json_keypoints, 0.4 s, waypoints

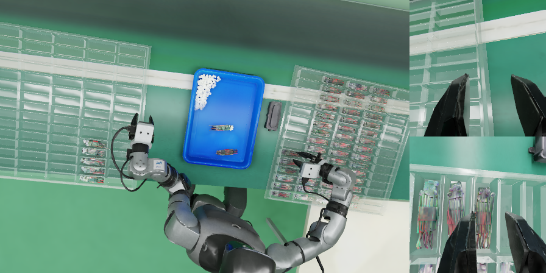R 286 -198 55, -1 58 -82, 96 25 16, 27. L 219 354 96, 73 27 -62, 20 -96 -17, 37. Camera 341 302 991, -12 -17 -98, 39 -91 11
{"right": {"points": [287.8, -267.7, 152.6, 264.0, -204.2, 50.9, 308.5, -192.7, 58.3]}, "left": {"points": [131.0, 322.1, 170.8, 224.9, 326.6, 90.9, 213.1, 381.8, 100.8]}}

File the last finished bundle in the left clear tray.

{"right": {"points": [288.4, -266.2, 156.5, 258.2, -203.2, 54.8, 313.4, -188.9, 63.6]}, "left": {"points": [195.7, 276.9, 186.6, 264.0, 226.5, 96.9, 287.3, 279.1, 103.8]}}
